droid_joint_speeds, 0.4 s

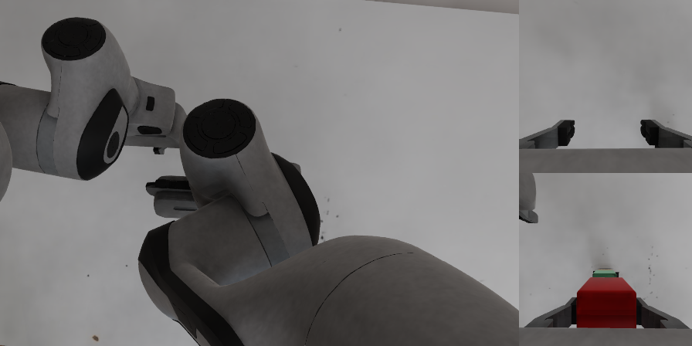R joints 14 -4 19 -148 2 145 77, 369 -12 164, 0 -1 -100, -1 -100 1, 48. L joints -15 11 5 -137 -2 149 37, 493 163 118, 0 0 -100, -1 -100 0, 77. Camera 140 -59 898, 38 2 -93, 5 -100 0

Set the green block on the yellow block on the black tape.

[0.01, 0.20, -0.01, -0.03, -0.13, 0.21, 0.15, 0.95, 0.00, 0.00, 0.00, 0.00, 0.00, 0.00, 0.00, 0.00]
